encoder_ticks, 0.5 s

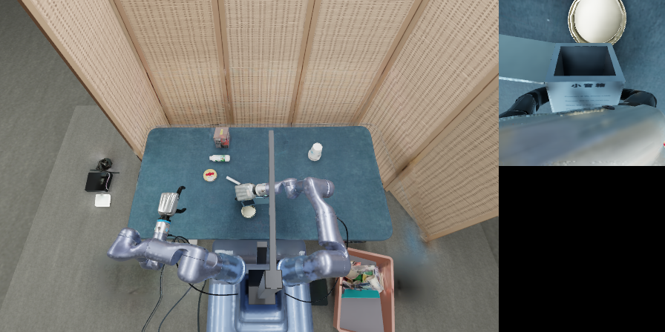R joints 95 -89 -6 -68 -110 32 -1, 385 67 98, 26 -13 -96, -18 97 -18, 69, tips -1 87 129, -10 143 143, -21 78 98, -34 85 78, -49 82 69. L joints -16 -67 15 -97 81 100 7, 315 366 200, 47 -40 -79, 86 1 51, 90, tips -11 73 138, -1 151 141, 12 80 93, 28 85 80, 45 83 72. Camera -127 32 1411, 46 2 -89, 2 -100 -1
3124,1040,1974,1274,801,2414,2041,69,-1,87,129,-10,143,143,-21,78,98,-34,85,78,-49,82,69,1861,1284,2220,946,2974,3184,2124,90,-11,73,138,-1,151,141,12,80,93,28,85,80,45,83,72

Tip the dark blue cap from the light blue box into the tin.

2879,999,2229,1090,1072,2246,1317,23,-1,86,130,-10,143,143,-21,78,98,-34,85,78,-49,82,69,1861,1284,2220,946,2974,3184,2124,96,-11,74,138,-1,150,141,12,80,93,28,85,80,45,83,72
